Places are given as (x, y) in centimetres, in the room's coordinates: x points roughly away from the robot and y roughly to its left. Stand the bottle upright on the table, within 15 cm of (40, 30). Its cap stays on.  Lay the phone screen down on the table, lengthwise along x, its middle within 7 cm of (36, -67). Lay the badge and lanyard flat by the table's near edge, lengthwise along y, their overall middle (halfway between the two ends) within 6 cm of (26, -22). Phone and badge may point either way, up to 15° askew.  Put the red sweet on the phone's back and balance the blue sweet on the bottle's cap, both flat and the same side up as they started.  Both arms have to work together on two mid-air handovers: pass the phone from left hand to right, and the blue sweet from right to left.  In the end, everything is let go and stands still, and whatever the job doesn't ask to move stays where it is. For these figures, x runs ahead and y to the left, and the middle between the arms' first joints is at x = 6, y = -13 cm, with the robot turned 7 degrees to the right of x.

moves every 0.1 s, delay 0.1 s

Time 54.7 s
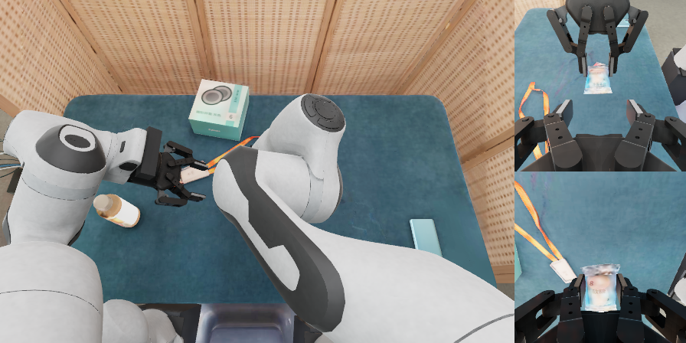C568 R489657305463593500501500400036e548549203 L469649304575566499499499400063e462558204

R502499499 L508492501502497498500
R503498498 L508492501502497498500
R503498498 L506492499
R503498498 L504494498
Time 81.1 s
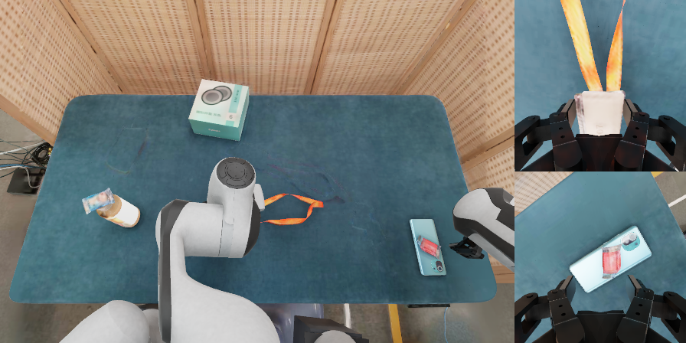C568 R630683280501600501448502415060e563550212 L474697289480598495517498401054e477571193

R504499501 L527503429502506499490
R504500501 L522506440502505499490
R503501501 L518507451502503500490
R502503500 L512511469502502500490
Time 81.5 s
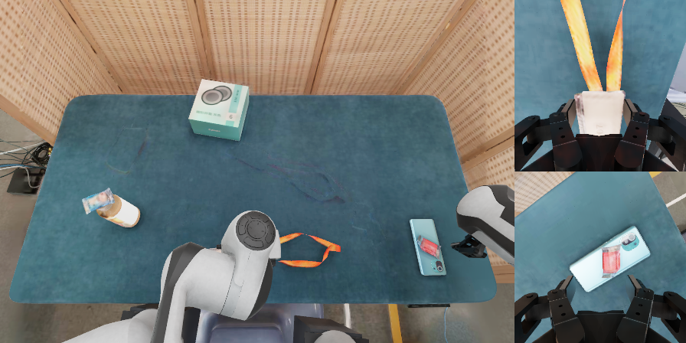C568 R630682281501600500448500415060e563550212 L482699266480598496507497400054e465570176

R502503500 L509515482
R501503500 L505517494503499500490
R501502500 L503518502503498500490
L503518506503497499490
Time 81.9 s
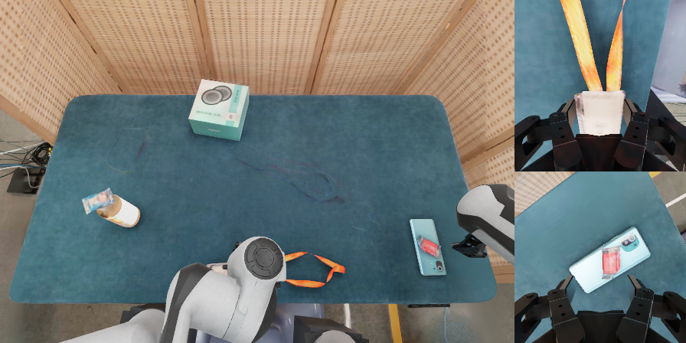C568 R630683280500600499448500415060e564550213 L484704257479598497503497400054e462571172

L503517507502497499490e521510505
L506514506501497498490e519509504
L508511506
L510506507
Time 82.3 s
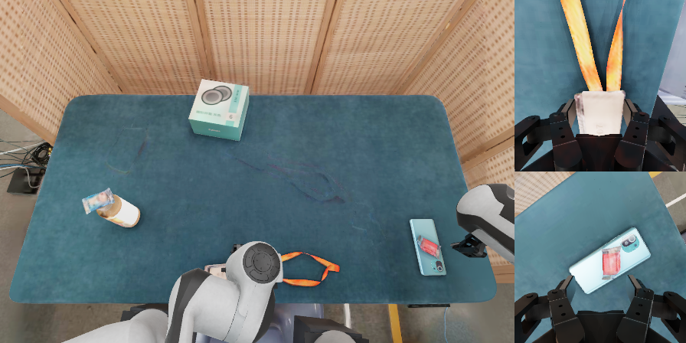C568 R630683280500600499448499415060e564551214 L482710257478598498505499400054e465573173

L510504507
L510502507
L510501506
L509501506
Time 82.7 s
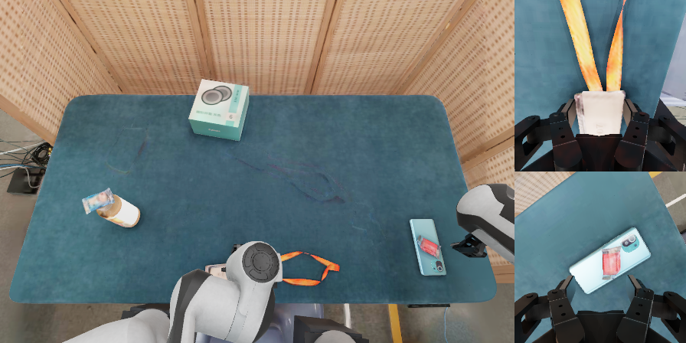C568 R630683281500600499448499415060e564551214 L483711257479598497506499400054e467574174

L509500506
L508500506
L506499505
L503499504
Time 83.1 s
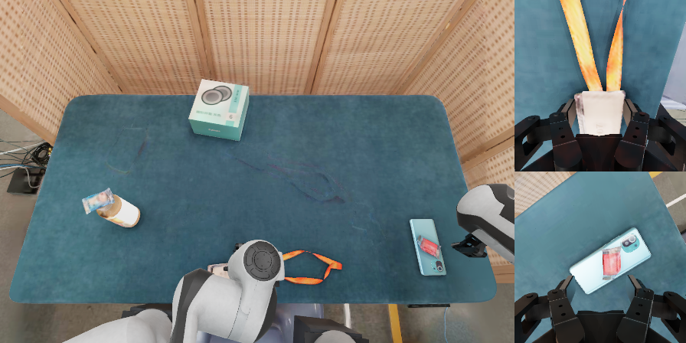C568 R631683281501600499448500415060e564551214 L485711258480598497506499400054e468574174

L500500503
L498500502
L498500501
hold
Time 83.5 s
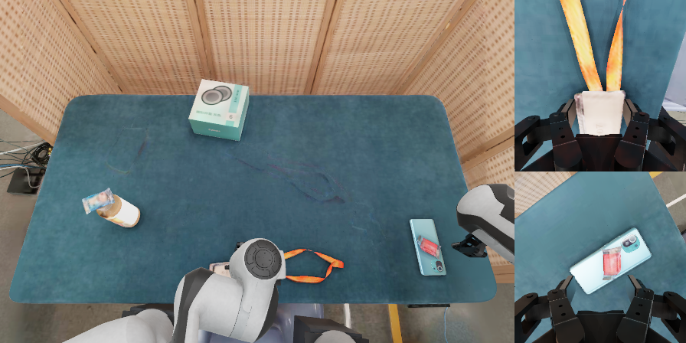C568 R631683281501600499448500415060e564551214 L485711259481598498506499400054e469574175

hold
hold
hold
L500500498
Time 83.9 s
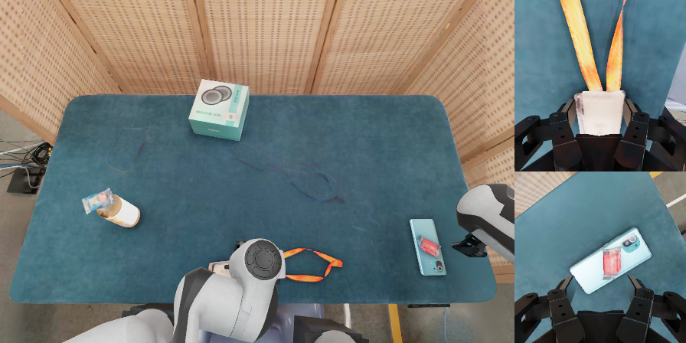C568 R631683281501600499448500415060e564551214 L485711259480598498506500400054e469575174

L500500498
L500500498
L500500498
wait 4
L500500499500500500524
L500500499500500500524
L500500499500500500524
L500499500500500500514
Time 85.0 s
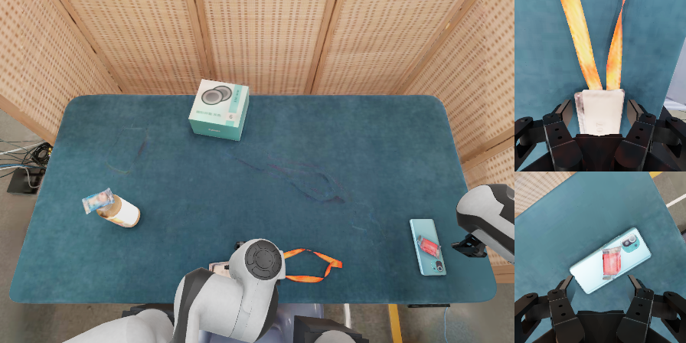C568 R631683281501600499448500415060e564551213 L485711259480598498506499400070e469575174

hold
hold
hold
hold
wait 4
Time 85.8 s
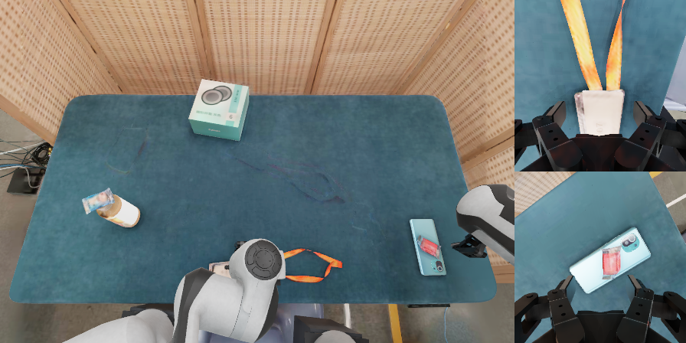C568 R630683280501600500448500415060e564550213 L485711259480598498506499400078e468575174

L500491500
L500483500
L500470502
L498462503
